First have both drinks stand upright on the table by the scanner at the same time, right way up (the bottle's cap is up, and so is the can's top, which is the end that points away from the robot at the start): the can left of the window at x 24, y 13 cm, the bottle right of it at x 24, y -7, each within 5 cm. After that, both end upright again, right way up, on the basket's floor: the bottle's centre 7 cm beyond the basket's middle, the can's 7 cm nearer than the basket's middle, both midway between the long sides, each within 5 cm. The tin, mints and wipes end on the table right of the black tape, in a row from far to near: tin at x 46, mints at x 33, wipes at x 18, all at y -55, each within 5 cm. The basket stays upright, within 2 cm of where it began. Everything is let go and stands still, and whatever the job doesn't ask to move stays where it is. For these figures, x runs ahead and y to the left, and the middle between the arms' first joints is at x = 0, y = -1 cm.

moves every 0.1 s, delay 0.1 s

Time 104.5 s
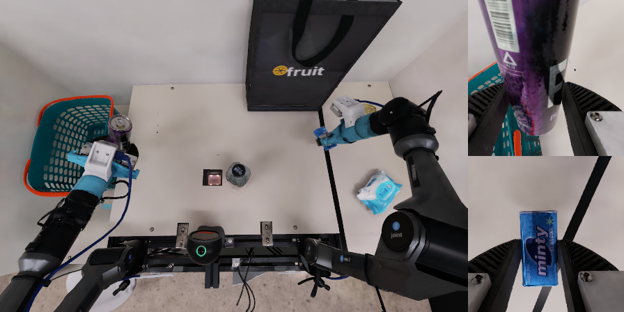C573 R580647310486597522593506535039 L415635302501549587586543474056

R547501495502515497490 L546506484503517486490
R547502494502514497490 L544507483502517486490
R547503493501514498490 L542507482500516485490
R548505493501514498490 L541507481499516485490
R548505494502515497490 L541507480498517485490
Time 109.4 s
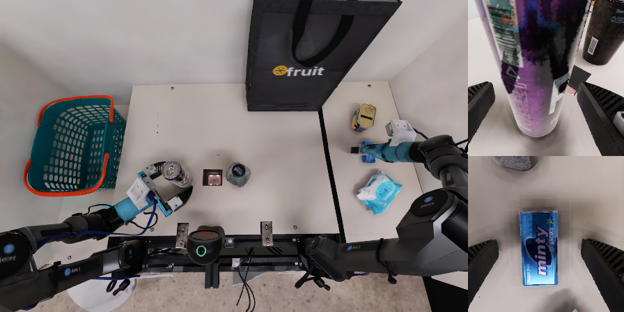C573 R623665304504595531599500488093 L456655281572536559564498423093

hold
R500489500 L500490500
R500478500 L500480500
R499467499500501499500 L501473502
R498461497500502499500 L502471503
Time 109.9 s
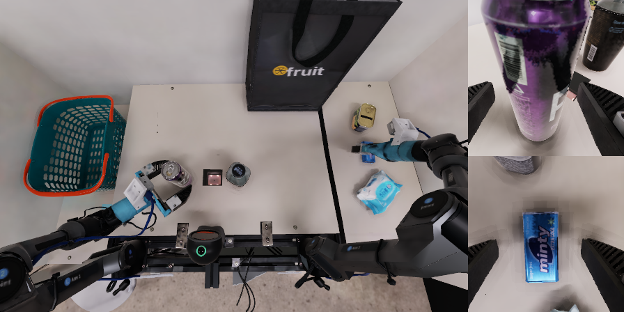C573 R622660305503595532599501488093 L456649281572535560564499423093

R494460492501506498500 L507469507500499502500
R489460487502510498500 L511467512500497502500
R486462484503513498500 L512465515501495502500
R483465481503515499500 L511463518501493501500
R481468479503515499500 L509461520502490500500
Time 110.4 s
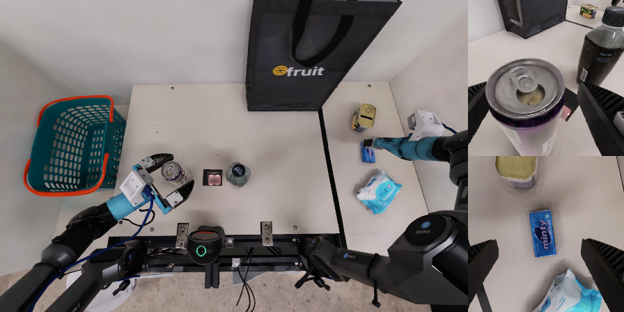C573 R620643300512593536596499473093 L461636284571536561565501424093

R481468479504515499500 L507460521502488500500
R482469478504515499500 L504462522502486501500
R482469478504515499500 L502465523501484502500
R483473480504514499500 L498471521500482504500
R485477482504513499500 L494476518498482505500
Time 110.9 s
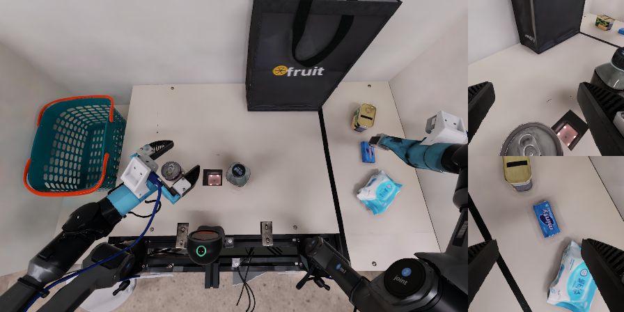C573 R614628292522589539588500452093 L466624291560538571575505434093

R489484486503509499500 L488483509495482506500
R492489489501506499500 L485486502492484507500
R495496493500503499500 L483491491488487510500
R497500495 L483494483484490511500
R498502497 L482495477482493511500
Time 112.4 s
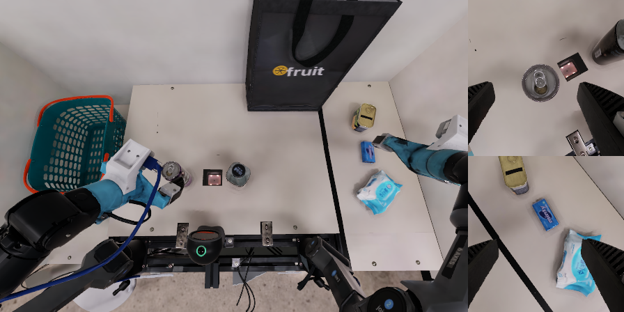C573 R611623289526587541582502443093 L452622276524587544586502449093

R499501498 L496504495493501502500
R499501498 L498503497496501501500
R499501499 L500503500
R499501499 L500503501
R499501498
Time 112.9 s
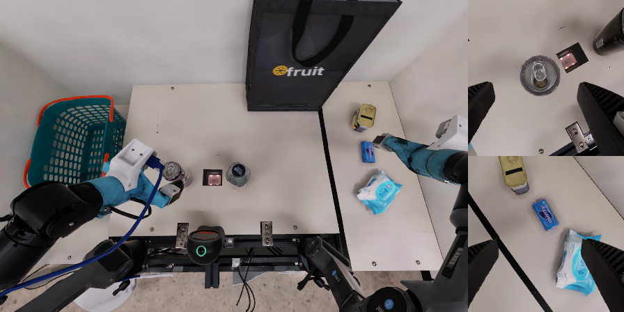C573 R611623289526587541582502443093 L452624276523589539586500448093

R499501498
R499501499
R499501499
R499501498
R499501498
R499501498
R499501499
R499501499
R499501498
R499501498
R499501498
R499501499
R499501499
R499501499
R499501499
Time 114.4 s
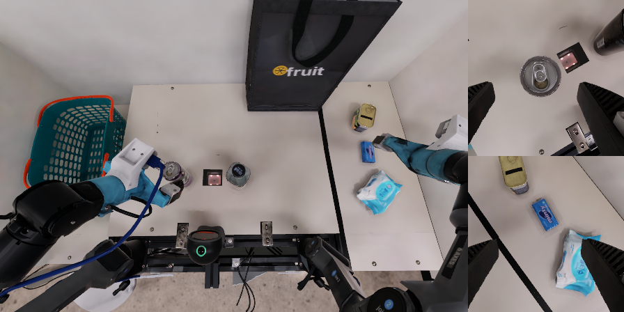C573 R611623288527587541583501444093 L452625276523589539586500448093

R499501499
R499501499
hold
hold
hold
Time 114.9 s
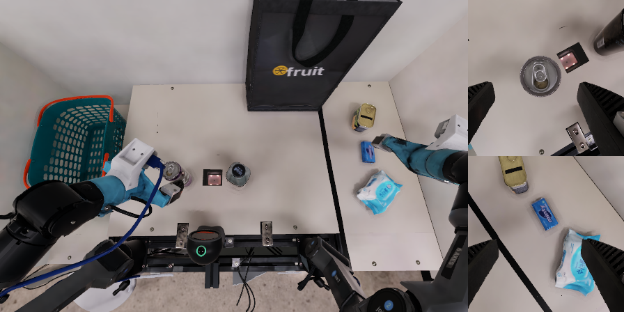C573 R610623288527588540583500444093 L452625276523589539586500448093

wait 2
L503509501
L506519503
L505517503
L506516506
L507515508
L506512508
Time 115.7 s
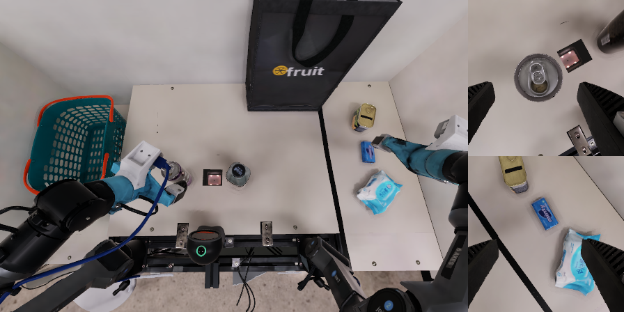C573 R610623288527588540583500444093 L453631277523590537586500448093

L505511507
L504509507
L504509506
L504508506
L503506505
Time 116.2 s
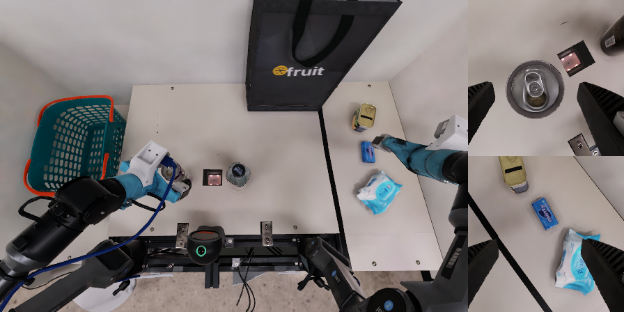C573 R610623288527588540583500444093 L454636279523590537585500448093

L502506505
L502507505
L502507505
L502504504
L502502503
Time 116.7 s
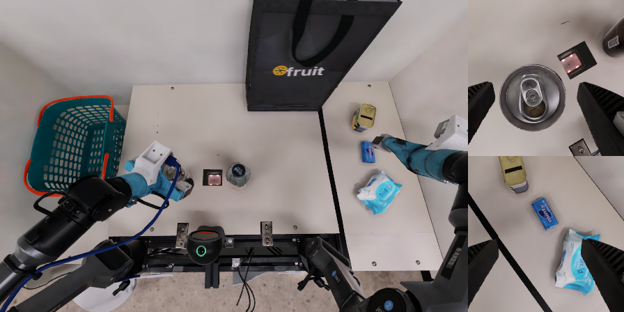C573 R610623288527588540583500444093 L455638280523590537585500448093

L501500502
L501500502
L500500502
L500500502
L501500502
hold
hold
L500500502
L500500502
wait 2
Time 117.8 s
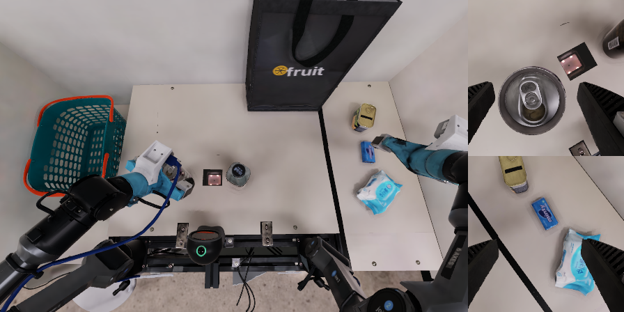C573 R610623288527588540583500444093 L455638280523590538585500448093

L500500501501500500460
L500500501501500500460
L500500501500500500460
L500500501500499500460
L500500501500500500460
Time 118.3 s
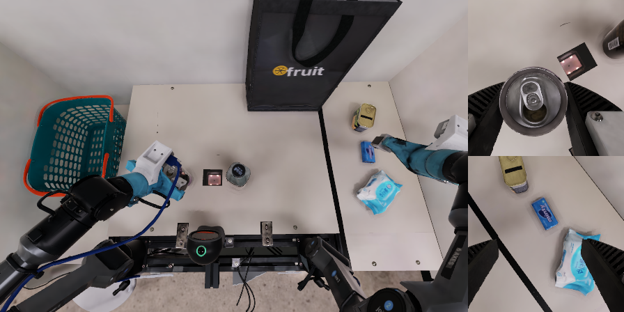C573 R610623288527588540583500444093 L455639280523590538585500448056

L500500501500500500460
L500499500500500500460
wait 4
L500491501
L500481501
L494471502501499501490
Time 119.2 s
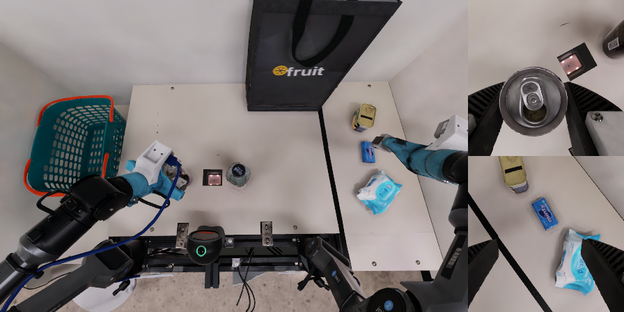C573 R610623288527588540583500444093 L456637280523590538585500448056

L489465503502497501490
L479465504503494501490
L471466506504493502490
L465470507504491502490
L462473508505491503490
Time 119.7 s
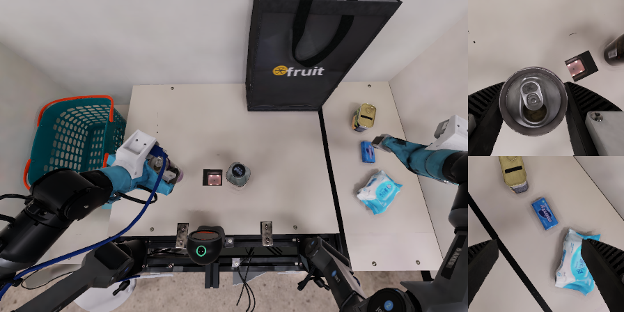C573 R610623288527588540583500444093 L448625282519589541590502456056

L460477508505491503490
L459479508506490504490
L459480507506490504490
L459481507506489504490
L458482507505489504490
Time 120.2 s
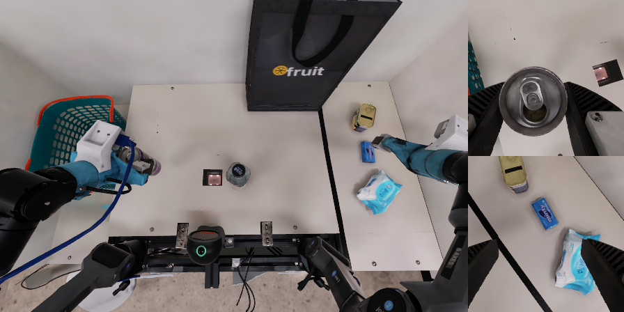C573 R610623288527588540583500444093 L434619286509587548595507469056

L458482507505489505490
L457482506505489505490
L457483505505488505490
L457484505505488505490
L457484505505488505490
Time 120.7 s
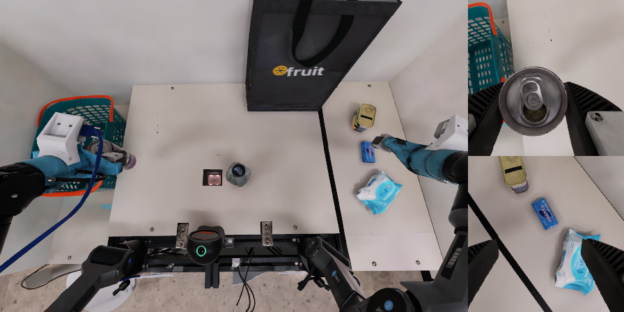C573 R610623288527588540583500444093 L415615289494585552598514488056

L457484505504488505490
L457485506504488505490
L457488507504488505490
L457491508504488505490
L457494509503488504490
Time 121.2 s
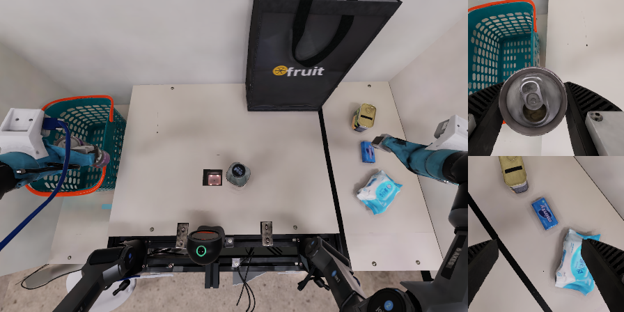C573 R610623288527588540583500444093 L397612290480583552598519507056

L457497510503488503490
L458503510503488502490
L460508510502488501490
L465515510502488499490
L468521509501489497490
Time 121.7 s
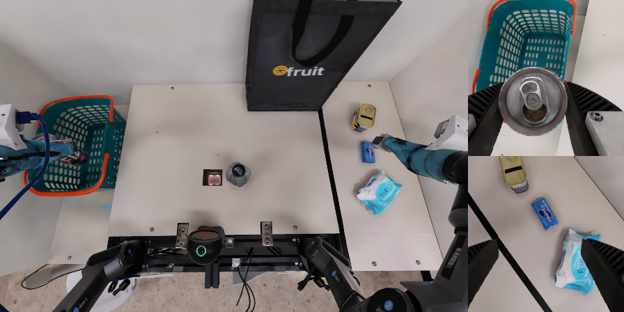C573 R610623288527588540583500444093 L380615293469582548595521524056

L472527508501489496490
L475531507501489494490
L477533507501489494490
L478533508501489493490
L480533508502489493490
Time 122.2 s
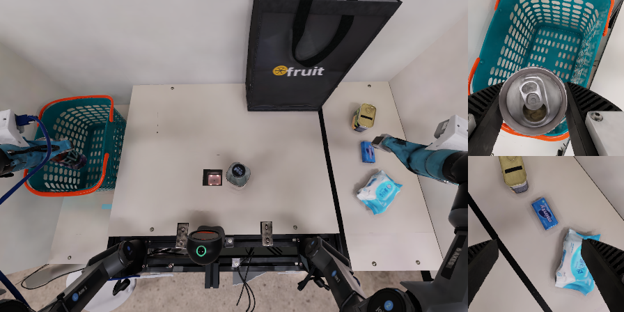C573 R610623288527588540583500444093 L369629294468585541591515539056

L481534507502489493490
L482535506502490494490
L483535506502490494490
L484536506502490494490
L485536506502490494490
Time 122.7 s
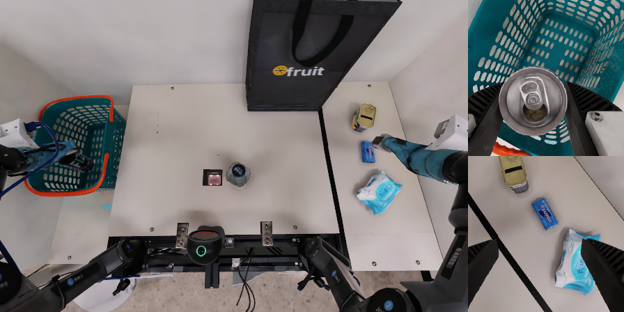C573 R610623288527588540583500444093 L361644296470588537586508551056

L486537506502491495490
L487537505502492496490
L489537505502493496490
L491534504502494497490
L494523503502495498490
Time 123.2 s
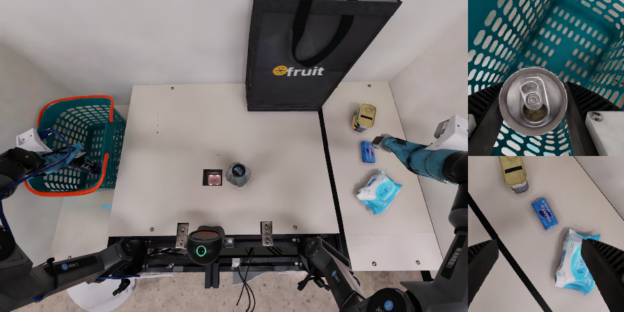C573 R610623288527588540583500444093 L357661297473590534581502559056

L496519503502496499490
L497516503502497499490
L497514502
L498513501
L499511501
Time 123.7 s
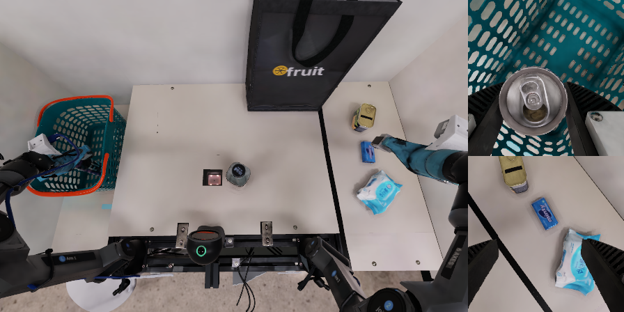C573 R610623288527588540583500444093 L355669298473590533578500562056

L500509501
L499508501
L499507501
L500508501
L500507500
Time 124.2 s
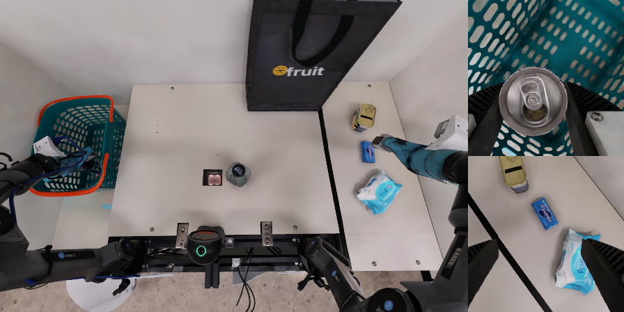C573 R610623288527588540583500444093 L355673298473590534578500562056

L500504500
hold
hold
hold
L500499500501500501538
